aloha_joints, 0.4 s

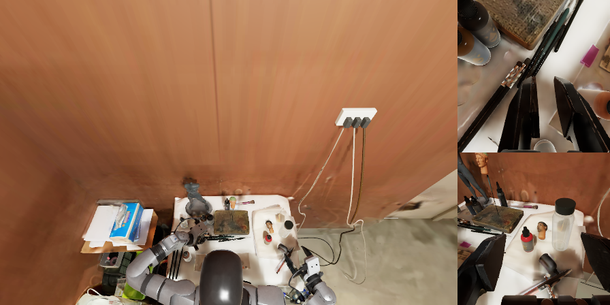R joints 15 -15 -70 -38 23 47 79, 171 -281 184, 90 37 -25, 37 -93 -6, 80. L joints -56 84 -59 -24 -73 40 -13, 258 115 77, 29 -53 -79, -82 -57 8, 18. Camera -54 -10 1087, 65 1 -76, 1 -100 0
[-0.979, 1.469, -1.031, -0.422, -1.270, 0.705, -0.224, 0.22, 0.255, -0.258, -1.219, -0.665, 0.394, 0.815, 1.386, 1.00]

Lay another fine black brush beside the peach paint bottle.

[-1.052, 1.343, -1.047, -0.412, -1.238, 0.765, -0.203, 0.23, 0.255, -0.258, -1.219, -0.665, 0.394, 0.815, 1.386, 1.00]
